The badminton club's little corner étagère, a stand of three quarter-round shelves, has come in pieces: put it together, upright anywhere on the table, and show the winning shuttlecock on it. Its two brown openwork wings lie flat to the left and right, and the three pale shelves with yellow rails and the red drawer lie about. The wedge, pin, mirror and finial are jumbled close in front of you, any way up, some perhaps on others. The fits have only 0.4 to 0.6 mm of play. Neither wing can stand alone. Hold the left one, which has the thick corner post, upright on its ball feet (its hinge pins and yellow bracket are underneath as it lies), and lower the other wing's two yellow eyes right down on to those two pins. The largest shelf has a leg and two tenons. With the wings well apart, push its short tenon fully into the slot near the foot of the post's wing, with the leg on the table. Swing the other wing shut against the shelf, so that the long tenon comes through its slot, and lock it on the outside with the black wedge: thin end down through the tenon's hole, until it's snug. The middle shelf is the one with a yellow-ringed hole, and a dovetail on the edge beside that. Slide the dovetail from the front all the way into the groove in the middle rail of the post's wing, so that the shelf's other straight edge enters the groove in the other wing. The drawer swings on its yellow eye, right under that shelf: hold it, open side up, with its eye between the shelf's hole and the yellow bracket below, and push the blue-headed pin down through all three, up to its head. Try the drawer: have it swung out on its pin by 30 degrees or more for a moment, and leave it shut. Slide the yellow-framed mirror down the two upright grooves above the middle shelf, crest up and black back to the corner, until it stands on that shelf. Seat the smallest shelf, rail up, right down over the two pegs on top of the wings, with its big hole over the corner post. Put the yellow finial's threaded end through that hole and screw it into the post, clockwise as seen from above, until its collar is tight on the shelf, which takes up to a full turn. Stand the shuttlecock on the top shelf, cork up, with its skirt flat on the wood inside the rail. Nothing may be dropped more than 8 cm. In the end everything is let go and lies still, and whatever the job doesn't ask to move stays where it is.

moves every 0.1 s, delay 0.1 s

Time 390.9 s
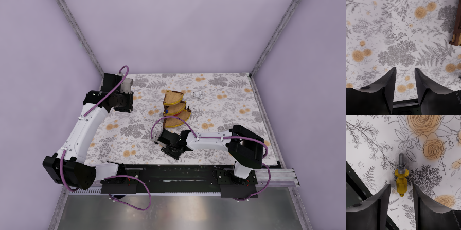C559 R497715316470594513540500591035 L440664361510582557598501481029

R499501501
hold
hold
hold
hold
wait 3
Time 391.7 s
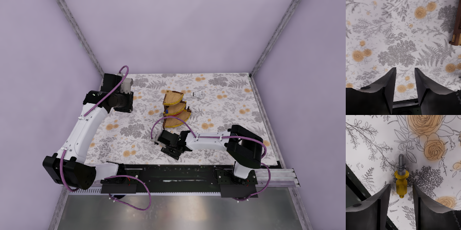C559 R497715316470594513540500591035 L440664361510582557598501481029

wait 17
R500500500500500500465
R500500500500500500465
R500500500500500500476
R500500500500500500486
R500500500500500500486
